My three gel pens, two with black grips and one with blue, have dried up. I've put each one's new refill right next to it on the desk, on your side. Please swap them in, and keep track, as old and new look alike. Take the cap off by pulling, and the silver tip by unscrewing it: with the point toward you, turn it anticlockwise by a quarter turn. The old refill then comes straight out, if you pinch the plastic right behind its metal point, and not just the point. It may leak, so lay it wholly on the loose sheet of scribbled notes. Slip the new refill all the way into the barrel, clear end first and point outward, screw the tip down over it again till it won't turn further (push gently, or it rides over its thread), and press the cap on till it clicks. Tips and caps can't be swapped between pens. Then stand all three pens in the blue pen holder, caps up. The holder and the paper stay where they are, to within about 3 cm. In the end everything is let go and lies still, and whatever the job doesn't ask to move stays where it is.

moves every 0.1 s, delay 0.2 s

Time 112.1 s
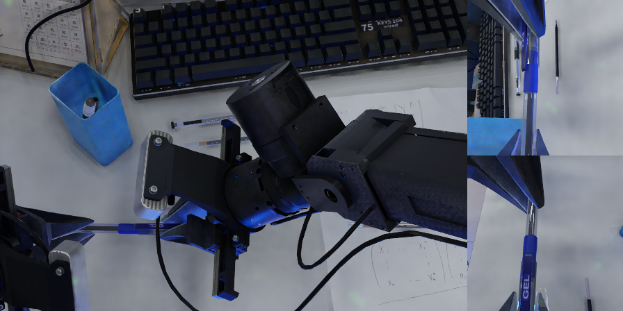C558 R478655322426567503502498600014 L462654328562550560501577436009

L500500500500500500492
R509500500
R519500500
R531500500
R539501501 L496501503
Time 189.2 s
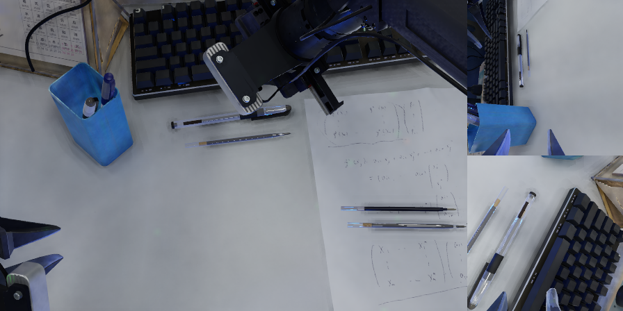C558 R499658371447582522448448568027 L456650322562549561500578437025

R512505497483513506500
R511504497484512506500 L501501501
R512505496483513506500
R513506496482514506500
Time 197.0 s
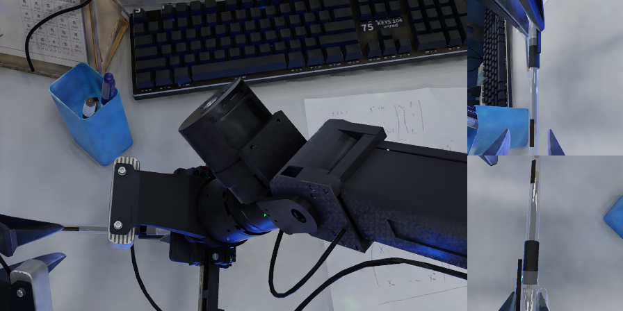C558 R478656321442579519502478597014 L456650323563550560500577437025

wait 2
L508505507500500500494
L516510513500501499494
L514511515500500499495
L510509513
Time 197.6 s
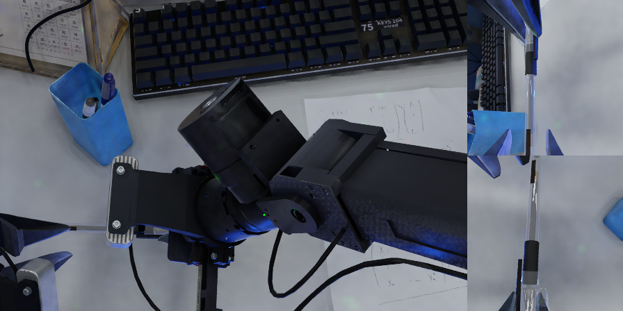C558 R477656321442579519502478597014 L459651323564550558499577436022

L505505509
L502503506
L499502503501498500494
L498501501501498500494
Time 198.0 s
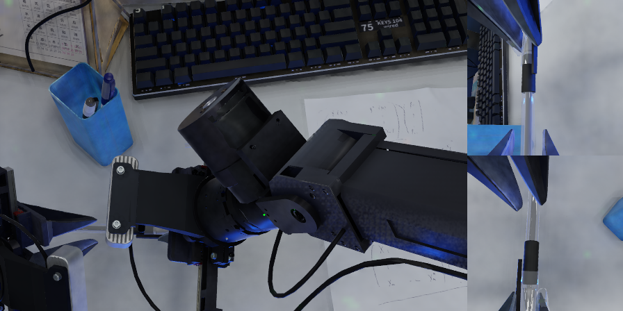C558 R477656321442579519502478597014 L463654327565549558499577436019

L498501501
L498501501
L498501501
L498501501
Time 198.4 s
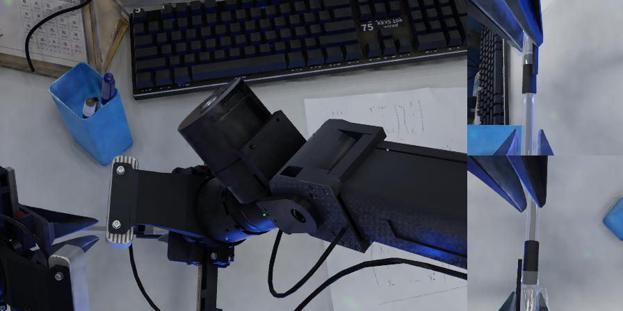C558 R477656321442579519502478597014 L463654327565548559500577437014

L499501501500499500486
L499500500500499500486
L499500500500500500491
L500501500499500501491
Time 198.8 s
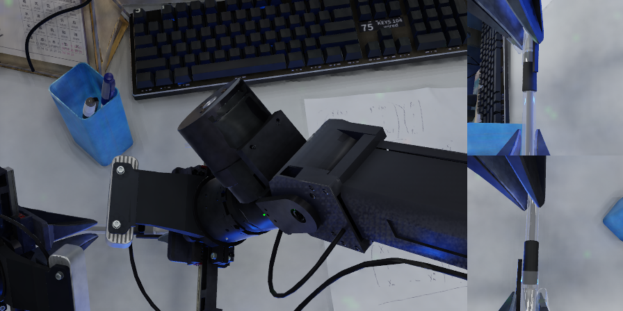C558 R477656321442579519502478597014 L463654328564548559500577437010

L500501500499500501491
R510500499
R520500499
R532500498
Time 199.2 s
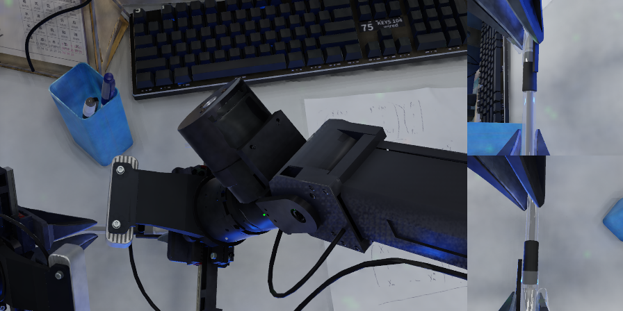C558 R478656321441579519502478597014 L463654327564549559500577436010

R541501500 L496501503
R535505503500501495490 L491504505500495503491
R531524510500503493490 L485509508499492505491
R517536509500500496490 L496504501
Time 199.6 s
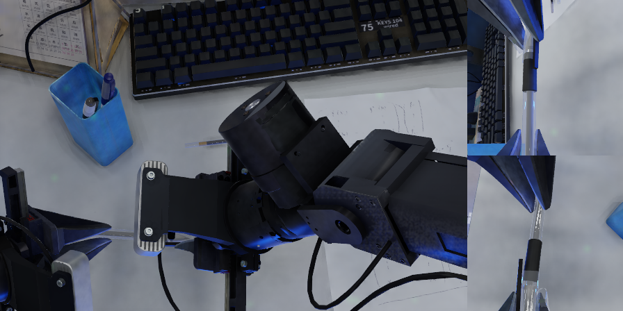C558 R484653319437576517501478598014 L466652326569546556499577437010

R507529504 L504499497
R503528506 L504498497
R499531508501499501490 L504498497501502499491
R500538508501499501490 L502498498
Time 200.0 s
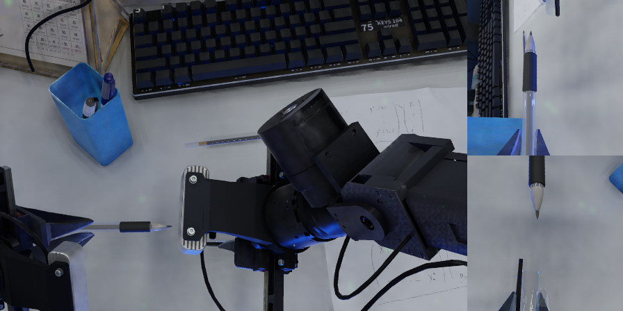C558 R491663323441579518502479598014 L462655328563550560500577436010

R501530505 L501498500
R500521504 L500498500
R500513502 L499499501500499501491
R502509500 L498499501
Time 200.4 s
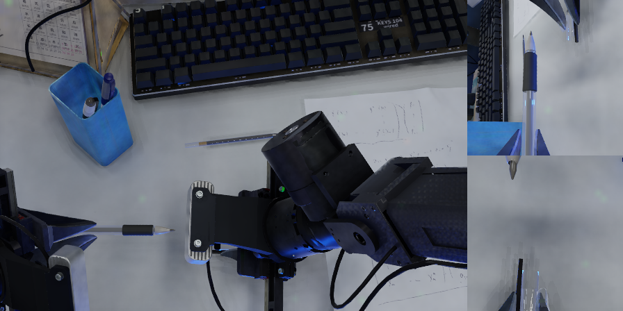C558 R491674325440578519502478597014 L462654327564549559500577436010

R502505499 L498499501
R502505499 L498500501
R503505498499499499514 L498500501
R503504498499499499513 L498500501
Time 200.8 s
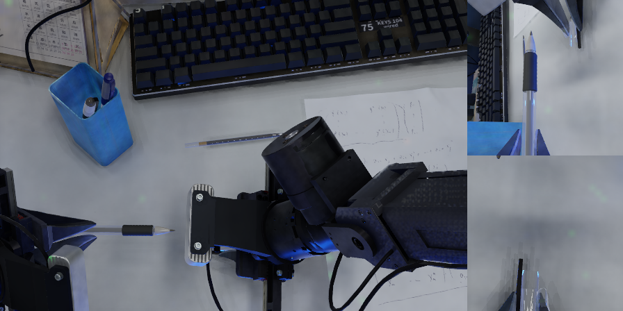C558 R491676326440577519502477597014 L462654327564549559500577436010

R503504498499499499511 L498500501
R502504498
R502503498
R501502499
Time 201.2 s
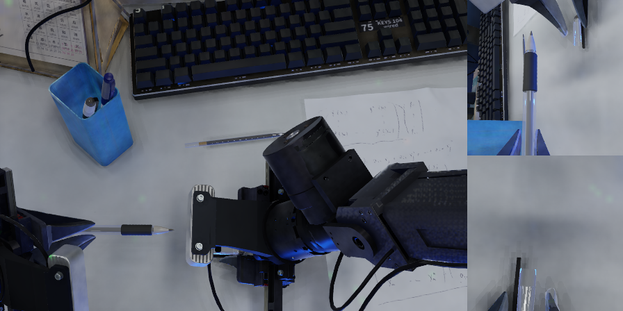C558 R491676325440577519501477597026 L462654327563550559500577436010

hold
R498486499497500501500
R495471497494500503500
R493465498494500504500
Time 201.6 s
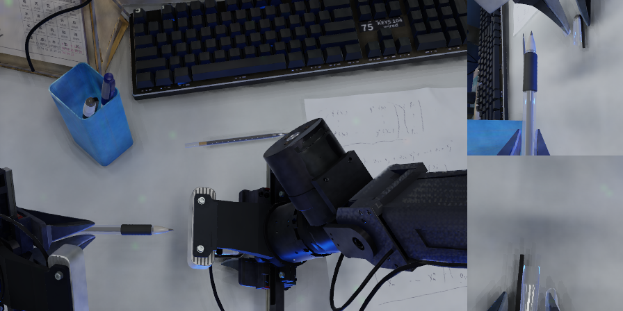C558 R491677325440578517500479598027 L462654327563550560500577436010

R489466496491501507500
R489472494488501507500
R488474494488501507500
R492482497492501505500
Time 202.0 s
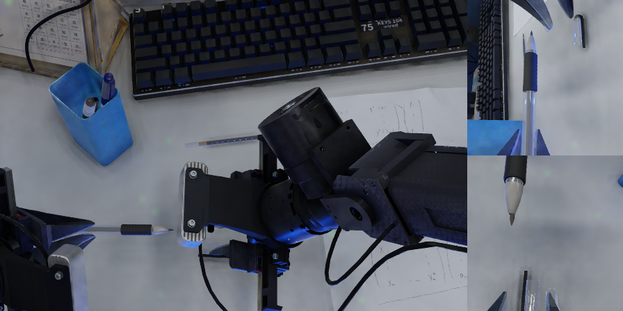C558 R488666324436576510501487599027 L462654327563550560500577436010

R494484497494501504495
R494484497494501504495
R493483498494500505500
R493485498495500505500
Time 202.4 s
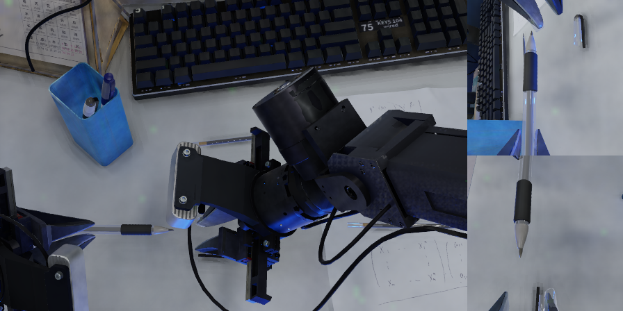C558 R486661322432573503502498600024 L462654327563550560500577436010

R495487499496500504500
R495488499496501503500
R495488499496501503500
R495488499496500503500
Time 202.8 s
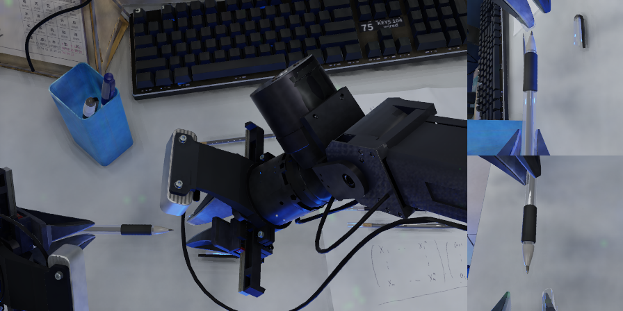C558 R484657322429570498502504600022 L462654327563550560500577436010

R496490499497500502500
R497494500
R499497500
R499497500
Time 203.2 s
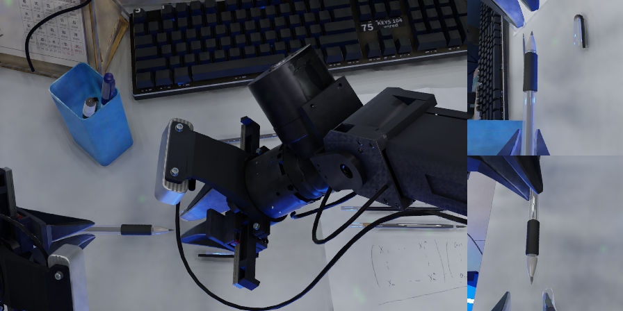C558 R482654321427568496502508600022 L462654327563550560500577436010

R499497500
R498497500
R498497500
R499498500
hold
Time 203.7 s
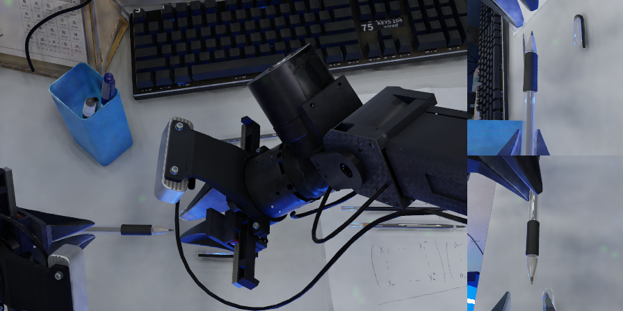C558 R482654321427568496503509600022 L462654327563550560500577436010

hold
R489502501500499502495
R478505501500499503495
R481505501
R490503501
R497500503500501500495
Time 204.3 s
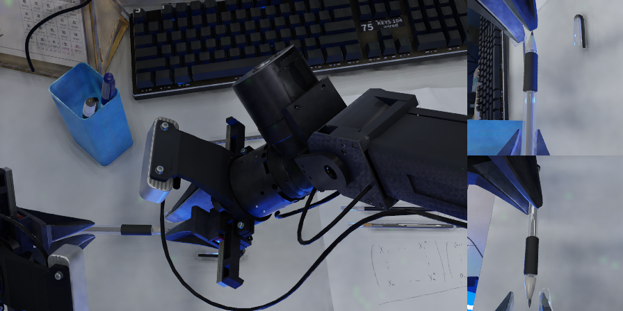C558 R478655321425566495501509600018 L462654327563550560500577436010

R499501503500500500495
R500502502
R501503501
R501503501
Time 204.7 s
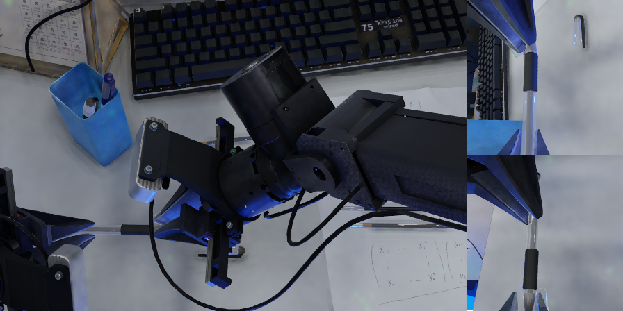C558 R476655322425566495501509600013 L462654327563550560500577436010

R501502501
R501501500500500500487
R501501500500500500487
R500501500500500500494
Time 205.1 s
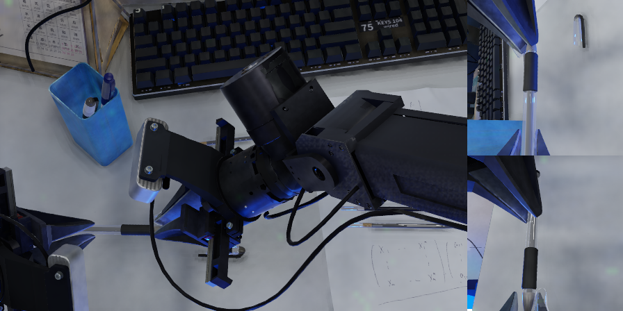C558 R476655322425566494501510600010 L462654327563550560500577436010

R500501500500500500494
R500500500500500500494
R500500500509501500494 L500500500492499500491
R501500500517501500494 L500501500484499500491
R501500501523501499494 L500501500479499500491
R501500501523501499494 L500501499479499500491
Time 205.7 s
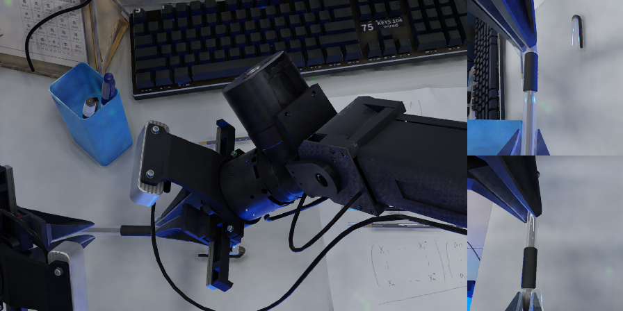C558 R476655322424565498501504600007 L462655327563553556499573432010

R501500500523501498494 L499502498478499500491
R501500501523501498494 L499502499478499500491
R501500501523501499494 L500502499478498500491
R501499501523501499494 L500501498478498500491
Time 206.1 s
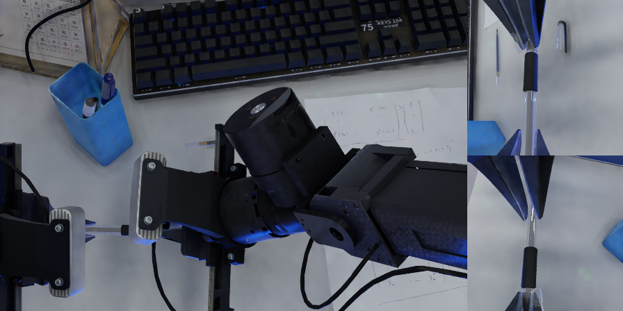C558 R476656322425564517502476597007 L462656328562567540499552415010

R501499501524501499494 L500501498478499500491
R501499501524501499494 L500501498478499500491
R500498500524501500494 L500501497478499500491
R499496500523500500494 L501499496478499499491
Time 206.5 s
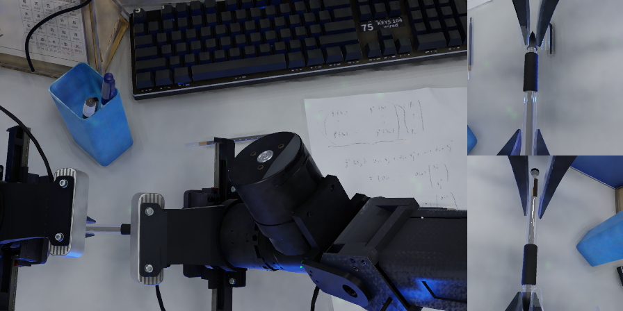C558 R477656322426557535502449586007 L462657328561576521500527404010

R499496500523500500494 L501499496478499499491
R498495501524500501494 L502500495477499498491
R509496501516501501494 L502500494484499498491
R520495501508501501494 L503499494492499498491
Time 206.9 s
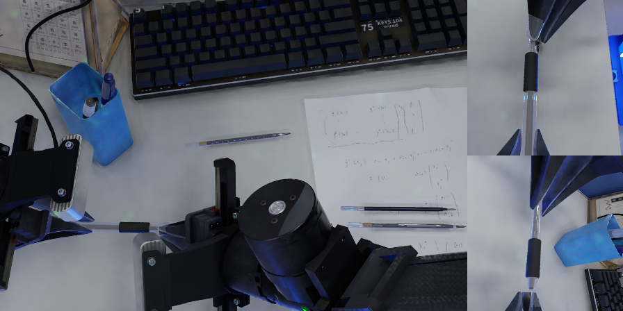C558 R477657322427544551500425566007 L461659328560580499500498400010

R523498503498501501494 L503497496497500498491
R519500504492500502494 L502498497
R516506504486501501494 L502498497506500498491
R515511503482501500494 L503499497514500498491
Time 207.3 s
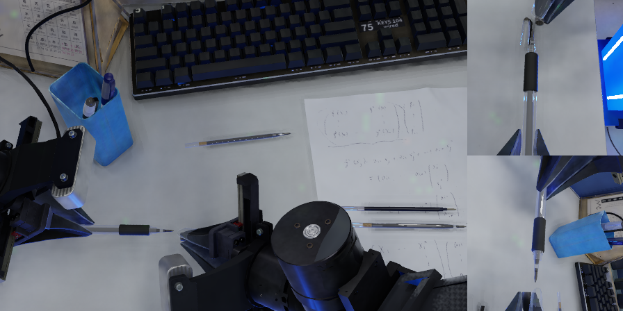C558 R483658321426543552500423564007 L461659327560580495501493400010

R514513503479501500494 L502497500520501498491
R512511502479500501494 L502497503522501498491
R512511502479500501494 L502498502522501498491
R512512502479500500494 L502498503523501498491
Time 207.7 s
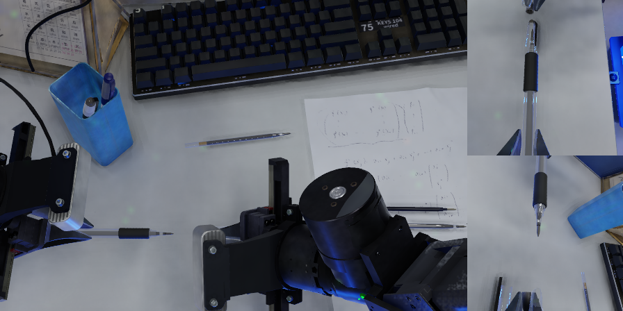C558 R490663323427554542501439580007 L461658327561579509501510400010

R512514501479500500494 L502497503523502498491
R513516500478500500494 L502496504523502498491
R513515501478500500494 L502496503523502498491
R512515501478500500494 L502496504523501498491
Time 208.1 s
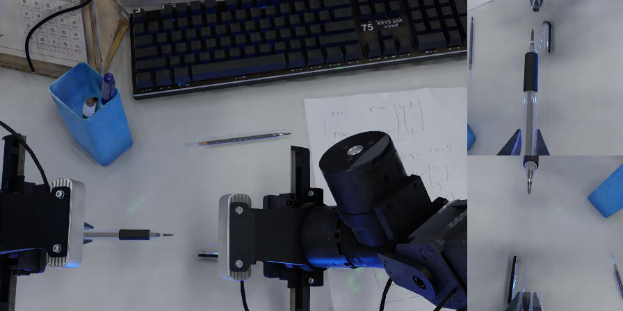C558 R495667324426562527501462592007 L461657327562573529501536407010

R512514500479500499494 L502496504524501499491
R512514499480500499494 L502495504524501499491
R508514498485500500494 L501494504524502499491
R505514497491500500494 L501494504524502499491
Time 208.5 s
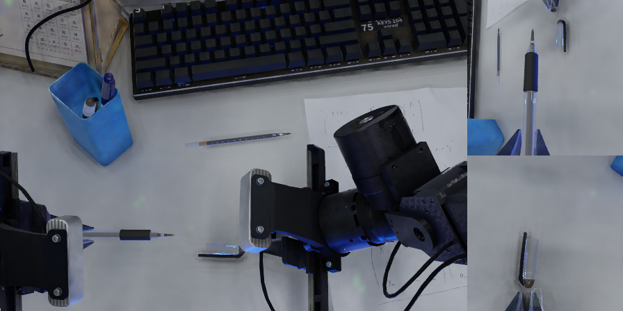C558 R499672325426567510502487599007 L462656327563562547501560420010

R502509499496500500494 L501494503516501499491
R499503499 L501494503508501499491
L501495502504501500491
L501498501
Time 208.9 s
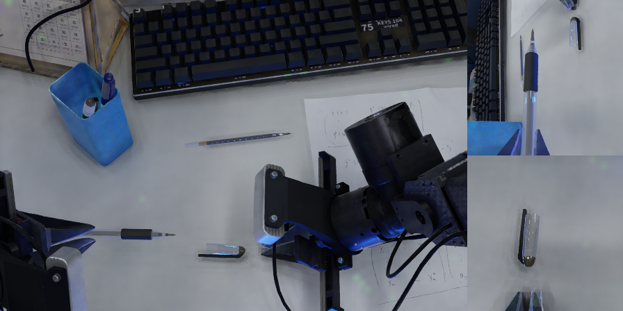C558 R502677325427568503503498600007 L462654327564549559500576435010

R499501500500500500514
R499501500500500500514
R499500500500500500511
hold
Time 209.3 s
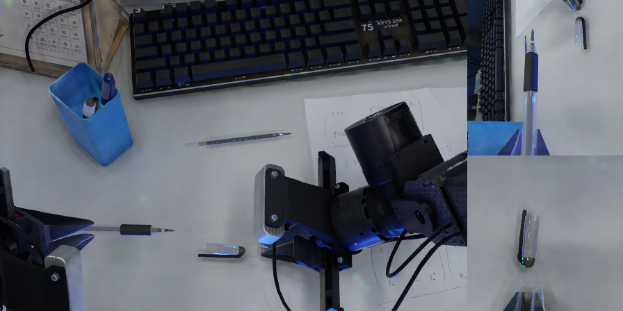C558 R502677325426568503502498600014 L462654327564548559500578437010

hold
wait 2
R495486499
R491472498
R490468498
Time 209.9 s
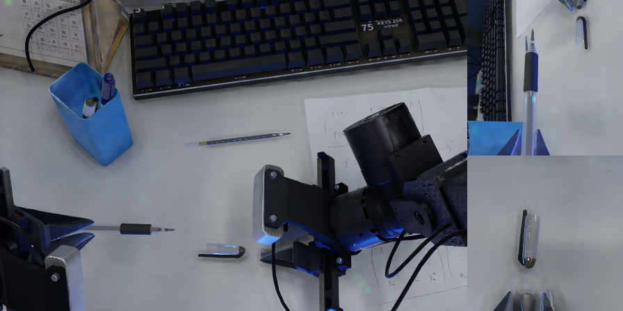C558 R502677325426568503502498600020 L462654327564548560500578438010

R484473496
R479479493
R476479493
R486485497
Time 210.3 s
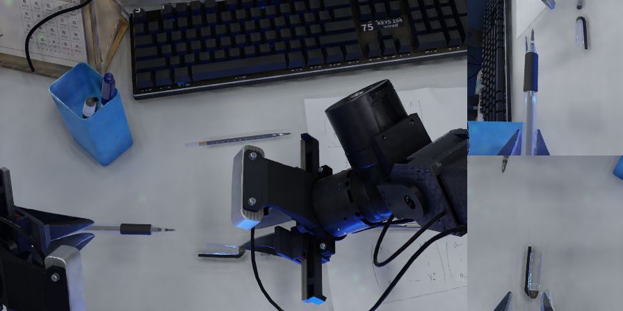C558 R496666324426567503502497600020 L462654327564548560500578438010

R490488498
R490489498
R488487498
R491489499
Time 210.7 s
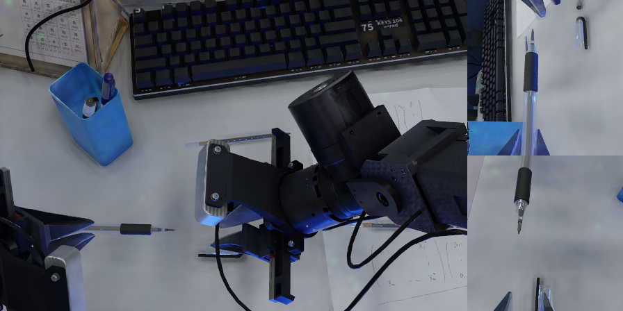C558 R489661322426568503502498600020 L462654327564548560500578438010

R494492499499501500500
R494493499
R495493499
R495494500
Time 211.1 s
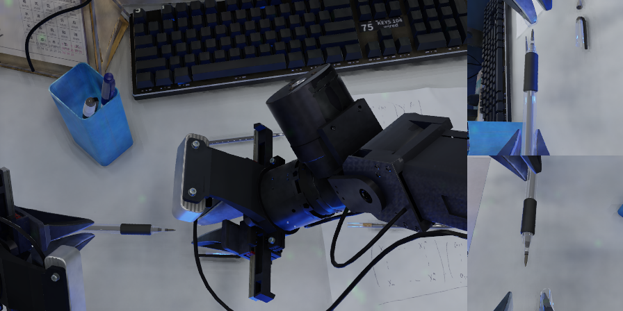C558 R485657322426567502502499600020 L462654327564548560500578438010

R495495500
R496495500
R498498500
hold
